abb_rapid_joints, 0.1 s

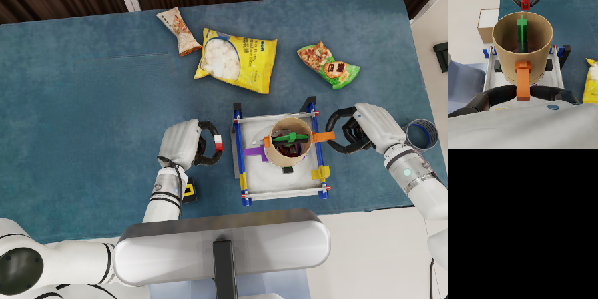R joints 36 -7 22 -127 -69 28 46, 380 -246 343, 2 76 -65, 100 -4 -1, 15, tips 2 103 114, -13 119 145, -18 69 92, -34 75 80, -50 77 69. L joints -105 -55 -17 -129 -29 70 13, 393 -17 313, -1 -78 -63, 100 0 -1, 19, tips -2 99 115, 17 119 145, 21 69 88, 37 74 78, 53 78 69. Camera 199 -6 1119, 22 -3 -97, -11 -99 0
T_ROB_R: MoveAbsJ [35.8,-6.7,21.7,-126.7,-68.6,27.6,45.8], vmax, fine, tool0;
T_ROB_R: g_MoveTo 15.2;
T_ROB_R: Set_thumb [2.1,102.5,114.0];
T_ROB_R: Set_index [-12.6,118.5,145.2];
T_ROB_R: Set_middle [-17.9,69.4,92.4];
T_ROB_R: Set_ring [-34.4,74.8,80.5];
T_ROB_R: Set_little [-50.5,76.9,68.9];
T_ROB_L: MoveAbsJ [-105.2,-55.3,-17.4,-129.3,-29.2,70.4,13.1], vmax, fine, tool0;
T_ROB_L: g_MoveTo 18.6;
T_ROB_L: Set_thumb [-2.1,99.2,115.3];
T_ROB_L: Set_index [16.5,118.7,144.6];
T_ROB_L: Set_middle [20.5,68.8,87.7];
T_ROB_L: Set_ring [37.1,73.9,77.9];
T_ROB_L: Set_little [53.2,77.6,69.1];

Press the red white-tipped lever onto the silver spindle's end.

T_ROB_R: g_MoveTo 0.0;
T_ROB_R: Set_thumb [2.0,102.2,114.7];
T_ROB_R: Set_index [-12.6,118.1,145.0];
T_ROB_L: MoveAbsJ [-114.0,-56.1,-20.6,-125.4,-39.1,72.5,16.4], vmax, fine, tool0;
T_ROB_L: g_MoveTo 0.0;
T_ROB_L: Set_thumb [-2.1,99.1,115.5];
T_ROB_L: Set_middle [20.5,68.8,87.6];
